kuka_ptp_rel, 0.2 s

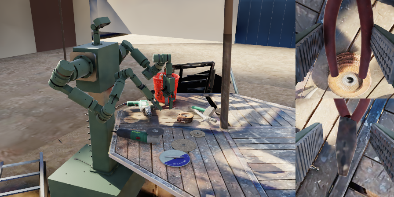R joints 144 -107 20 93 25 -90 -139, 407 74 151, 42 44 -79, 72 -69 0, 53. L joints -145 -106 144 -73 -37 115 69, 468 124 148, 1 1 -100, -72 70 0, 50. Camera 937 -1618 861, -32 88 -34, 94 34 0

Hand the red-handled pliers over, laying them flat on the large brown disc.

R: PTP_REL {A1 -0.03, A2 0.07, A3 0.03, A4 0.05, A5 0.02, A6 0.03, A7 -0.05}
R: GRIP(12.9)
L: GRIP(39.4)
